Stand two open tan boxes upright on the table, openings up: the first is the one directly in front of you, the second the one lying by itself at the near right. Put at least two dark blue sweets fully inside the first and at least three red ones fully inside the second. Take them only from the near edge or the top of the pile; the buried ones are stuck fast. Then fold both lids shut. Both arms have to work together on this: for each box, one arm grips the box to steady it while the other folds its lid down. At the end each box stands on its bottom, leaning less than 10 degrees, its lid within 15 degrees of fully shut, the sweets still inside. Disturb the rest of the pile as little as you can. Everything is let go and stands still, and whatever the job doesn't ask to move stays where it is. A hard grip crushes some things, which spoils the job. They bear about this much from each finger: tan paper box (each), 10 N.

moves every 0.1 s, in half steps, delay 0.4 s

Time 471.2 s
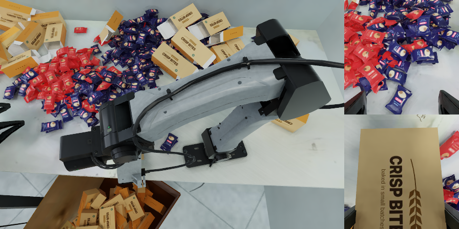C564 R471624292482591537402488481067 L397610303556554562572505431069

R458488502540488512500 L563506464515510475500
R460488502538490512500 L563508462513510472500
R461488500538490514500 L565504465512508470500
R461488500536490513500 L565502465510508469500
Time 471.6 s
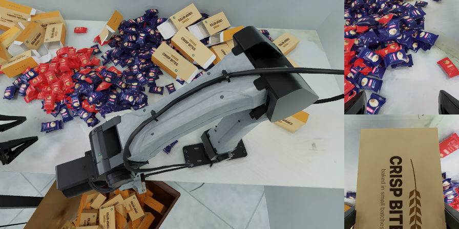C564 R468625290479584550405493471067 L407614294566548558564505423069

R463492499534488513500 L565500463510508468500
R463496499534488513500 L563496462508510467500
R465496499530490512500 L553490468508508469500
R469508500526492511500 L550484473508506469500
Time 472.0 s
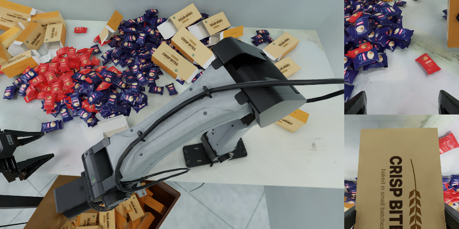C564 R465625288475577560407498464067 L416623286573544553556506417069

R472516503522494512500 L545480478508504469500
R476522504520494511500 L538484481506504475500
R482522506518496511500 L528480486506502477500
R486520507515496508500 L523476489505502479500
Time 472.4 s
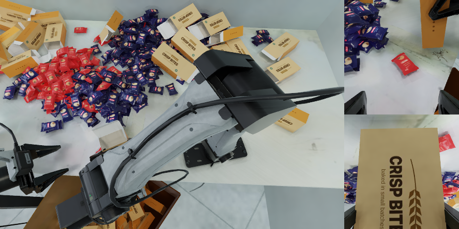C564 R463626287472570566409502459067 L424629279579538547549505413069

R484516504514498510500 L521480491504502483500
R486516507512498509500 L518486492506502485500
R488518507513498507500 L518488492505502487500
R490516508513498507500 L519488490505502489500
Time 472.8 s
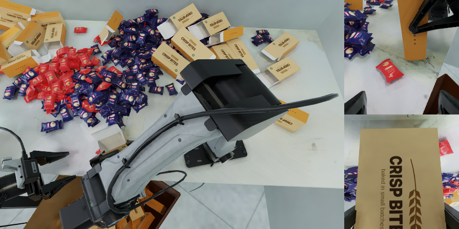C564 R462629287470567568410503457067 L429631275583532545546503411069

R490516508513498507500 L514484493505500489500
R490518508513498507500 L513478499503498488500
R492514508513498507500 L512478503502498490500
R490510508513498507500 L509480504504498491500
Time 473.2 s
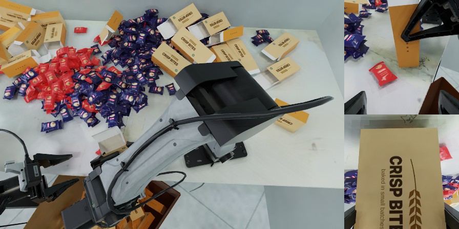C564 R461632287469567568410502457067 L431632273585529543545503411069

R490504508513498507500 L509480504504498491500
R490504508513498507500 L509482504504498493500
R492504508513498507500 L507486504501498494500
R492504508513498505500 L506490501
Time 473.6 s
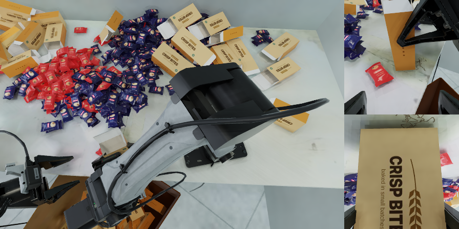C564 R461634287469567568410502457067 L432632272586528543544502410069

R494504507511498505500 L502496500
R494504507507500504500
R497504503
R500504502
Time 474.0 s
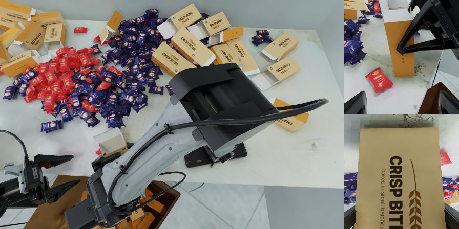C564 R461634287468564569410502456067 L433630273587525544545502410069

R500504500
R500504500
R500504498
R500504498
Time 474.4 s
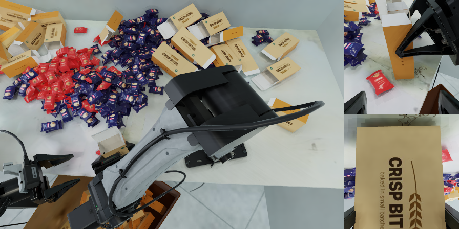C564 R460634287466561572410502456067 L433630273586524544545502411069

R500504498496500499520
R500504498496500499520
R500502500498500500512
R501496502
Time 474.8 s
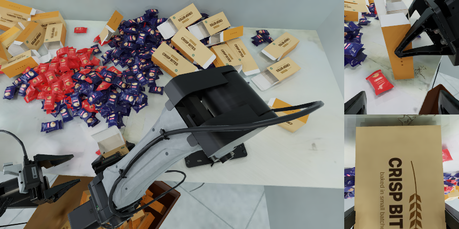C564 R460634288466561572410502456067 L433630273587524544545502411069

R501494502
R501494502
R509480490
R514466477
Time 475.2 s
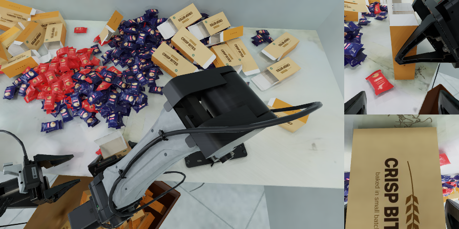C564 R460635287466562571410501456086 L433630273587524544545502411069

R528438453498502500500
R537414433
R559428445485516500500
R582450469476530498500
R596476495468540494464
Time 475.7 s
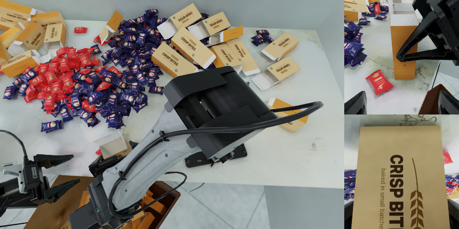C564 R461633286467562571410502456086 L433630273587524544545502411069

R597486500464544497464
R590492496459544498480
R590498494459542498500
R586504501460542496500
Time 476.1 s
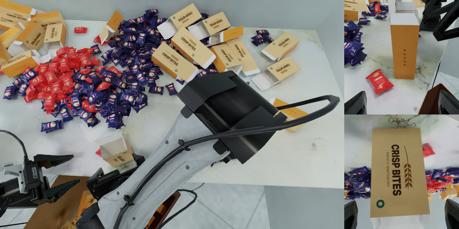C564 R467625276469567567408497461078 L433630273586525544545502411069

R581506506459542498500
R573506514457542497500
R565504520457542497500
R555504528457542497500
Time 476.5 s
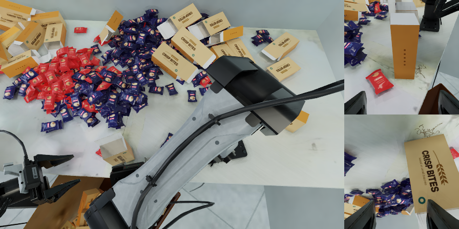C564 R479624275482580558402491481051 L433630273586525544545502411069

R546506532457540497500
R538508538457538499500
R529508540456532501500
R515506520467518502500
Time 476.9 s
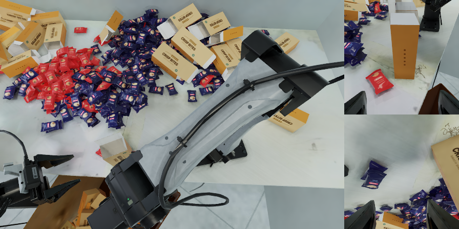C564 R488625279492590543401489504051 L433630273586525544545502411069

R509504515468510502500
R503506511471506501500
R506504518473510501500
R503502513476506504500
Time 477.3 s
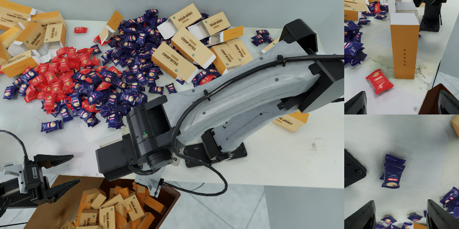C564 R495625288500597526406492532051 L433630273586525544545502411069

R500502506478502505500
R501502504480502505500
R499500504482502506500
R499500504484500506500
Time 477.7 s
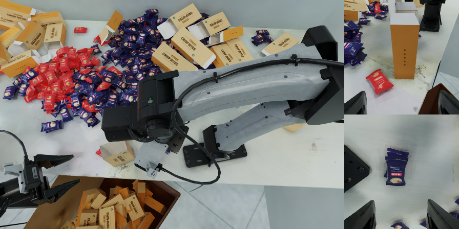C564 R496626293503599514409497542051 L433630273586525544545502411069

R499500504484502506500
R499500504484502506500
R496498499488498505500
R494498492490496506500
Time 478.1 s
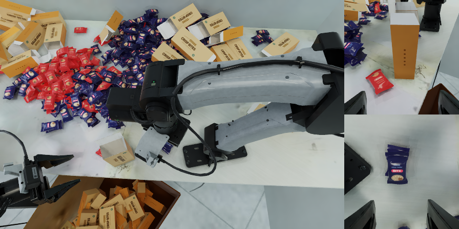C564 R497626296503600506412500547051 L433630273586525544545502411069

R492498490494494507500
R494498490495496505500
R494498492497496505500
R494498492497496505500
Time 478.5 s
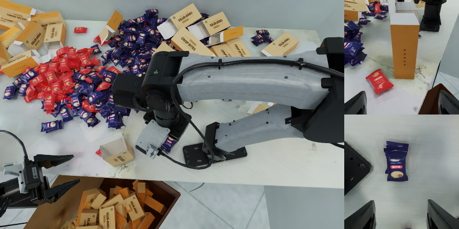C564 R498627298503600501414502551051 L433630273586525544545502411069

R493498494497498505500
R497498495
hold
hold
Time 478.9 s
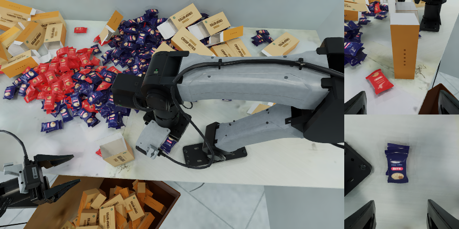C564 R498627297502600500413502550051 L433630273586525544545502411069

hold
hold
R497512487504498499500 L515506508500502498500
R495524472509496498500 L530514514502504499500
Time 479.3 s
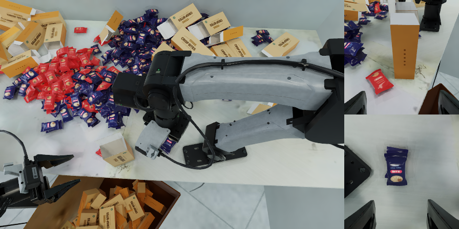C564 R497626297500600499413501549051 L433630273586525544545502411069

R495536470509498498500 L546518522503506497500
R494542482510506501500 L553512526504508493500
R492544498510510502500 L555504526503510488500
R490544508507510504500 L554500522503512488500
R489542510507508504500 L549498519504510491500
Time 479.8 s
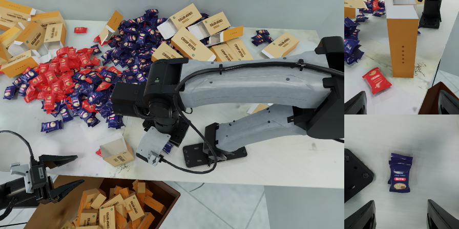C564 R498629293501600499410502544051 L436633273586526543544503410069

R487540511505506503500 L548496516504508491500
R487536509505504503500 L544498515504506493500
R487530509505504503500 L537500516503504495500
R489520510505504503500 L523498514
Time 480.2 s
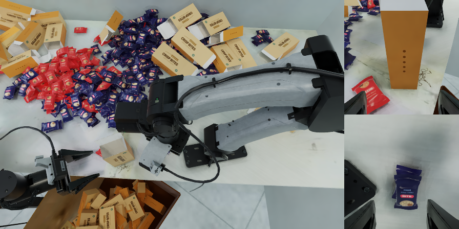C564 R498636291502600501411502545051 L444637278588525541542502409069

R489516510505504503500 L519498513
R491516510506504501500 L515502512
R496516509 L515504512
R498516510 L514504512
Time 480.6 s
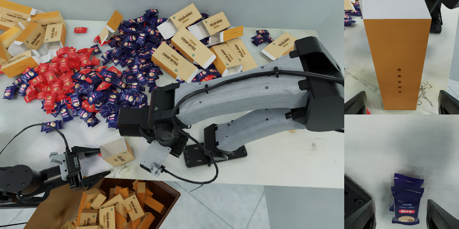C564 R498642291502600501411501546051 L451638280589523539539501408069

R498514510 L514504512
R498512510 L512504511
R498508510 L512506511
R498504510 L509508513
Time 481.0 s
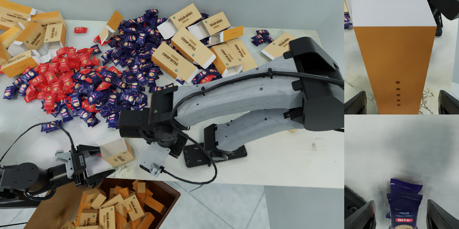C564 R497644291501600501411500546051 L454639281590522538539501408069

R498502508 L505508512
R500502508 L502508509
R500502506 L499508506
R500502506 L499508506
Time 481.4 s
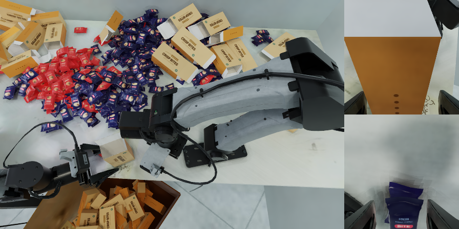C564 R497645291500600502411500546051 L456638282590520538539501408069

R499500504 L499508506
L499508506
L499506506
L499502504
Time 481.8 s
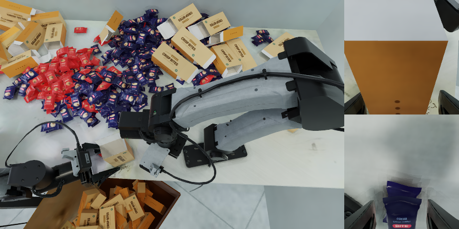C564 R497646292501600503411499546051 L457639282590521538539501408069

hold
hold
hold
R500500498498500501473 L500498500500500500478
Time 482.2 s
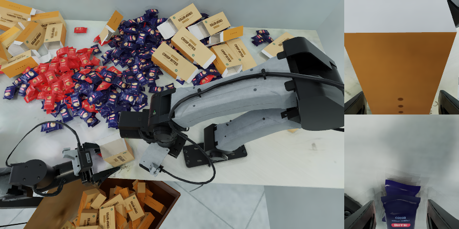C564 R497646292501600504412499547051 L457640283590521538539502408069

R500500498498500501473 L500498500500500500478
R500500498498500500485 L500498500500500500488
R500500498498498500495
R500500498498498500495
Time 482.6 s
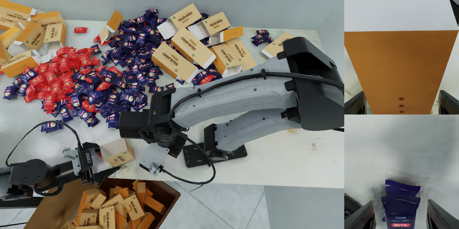C564 R497646292501600504412499547045 L457640283590522538539502408064

R500500498498498500495
R500500498500498500505 L500496500500500498491
L500496500500500498491
L500496500500500498495
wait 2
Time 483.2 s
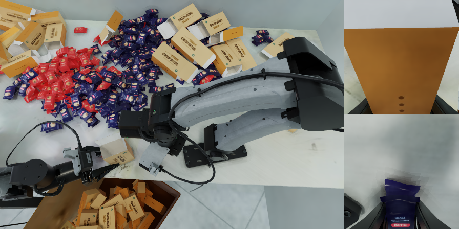C564 R497646292501600504412499548029 L457640283590522538539502408046

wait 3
R500480500 L500484500
R500460498 L498470501
R488434499497508505500 L487464503493492496500
R473414499494516509500 L476460506487486495500
R477428500494518507500 L472474505486486497500
R473444499490530508500 L461494509482480498500
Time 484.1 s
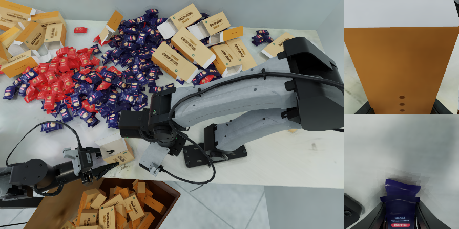C564 R497645292501600504412500547029 L457640283590522538539502408040

R467456500487538511500 L454504511478474499500
R452454502483548516500 L445504513474470498500
R437450503482550520500 L446496511473468493500
R432450501482552522500 L445494513471466491500
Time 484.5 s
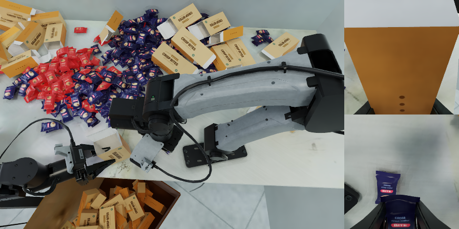C564 R492634292495600502414495551029 L455634284589520541542498409040

R428452500482554524500 L445498513471466491500
R425450502481554526500 L443502514471466493500
R420448505481556528500 L441502514473464493500
R416448506480556530500 L441502514473464493500
